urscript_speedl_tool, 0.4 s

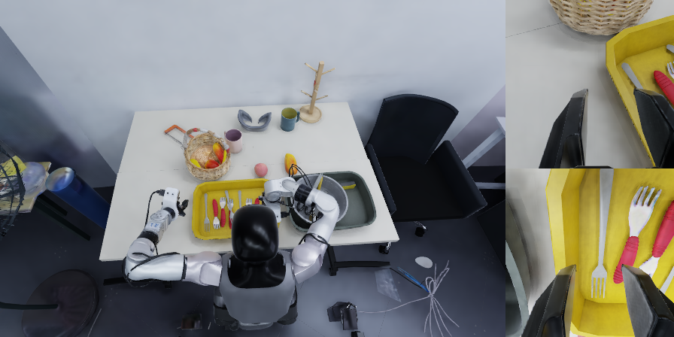R 68 980 466, -2 100 6, -100 -1 -9, 31. L -272 950 487, 22 57 79, 97 -1 -25, 33. Camera 1071, 0 83 55, 100 0 0

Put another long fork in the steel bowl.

speedl(in_tool([0.005, 0.007, 0.069, 0.01, 0.00, -0.01]), a=5) # right
rq_move(156) # right
speedl(in_tool([0.000, 0.000, 0.000, 0.00, 0.00, 0.00]), a=5) # left
rq_move(156) # left
